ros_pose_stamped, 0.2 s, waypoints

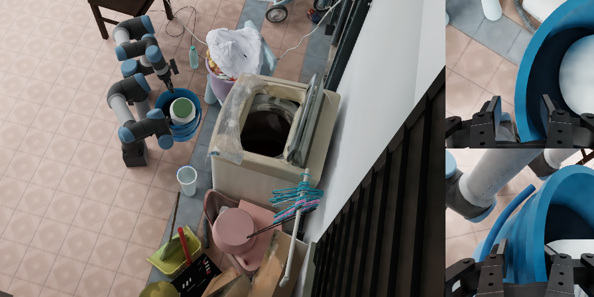R 263 -392 664, -11 75 -66, 53 60 60, 24. L 312 -192 715, 21 -7 -97, 22 -97 11, 38. Camera 498 -1606 2698, 3 46 -89, 100 -7 0
right_pose: {position: {x: 0.2632, y: -0.3922, z: 0.6638}, orientation: {x: -0.233, y: -0.880, z: -0.382, w: 0.161}}
right_gripper: {position: 0.0239}
left_pose: {position: {x: 0.3124, y: -0.1924, z: 0.7151}, orientation: {x: 0.987, y: 0.117, z: 0.102, w: 0.046}}
left_gripper: {position: 0.0378}

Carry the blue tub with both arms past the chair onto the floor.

right_pose: {position: {x: 0.2633, y: -0.3922, z: 0.6637}, orientation: {x: -0.233, y: -0.879, z: -0.383, w: 0.161}}
right_gripper: {position: 0.0002}
left_pose: {position: {x: 0.3171, y: -0.1940, z: 0.6888}, orientation: {x: 0.987, y: 0.119, z: 0.103, w: 0.042}}
left_gripper: {position: 0.0366}
